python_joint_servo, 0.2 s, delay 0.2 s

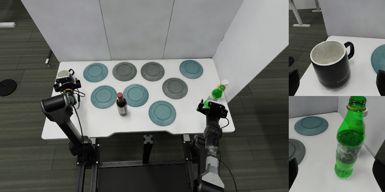R joints -20 30 -7 7 5 -10, 208 -383 198, 87 -30 -38, -32 -95 1, 98. L joints 20 104 -37 -2 -41 9, 416 467 133, 85 35 -39, 32 -94 -15, 98. Camera -197 16 1032, 49 -3 -87, -3 -100 2
right.servo_j([-0.349, 0.532, -0.126, 0.116, 0.091, -0.178])
right.gripper.move(0.098)
left.servo_j([0.350, 1.810, -0.651, -0.040, -0.712, 0.152])
left.gripper.move(0.098)

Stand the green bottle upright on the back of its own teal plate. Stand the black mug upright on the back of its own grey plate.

right.servo_j([-0.432, 0.672, -0.155, 0.121, 0.087, -0.185])
right.gripper.move(0.099)
left.servo_j([0.401, 1.874, -0.691, 0.010, -0.689, -0.032])
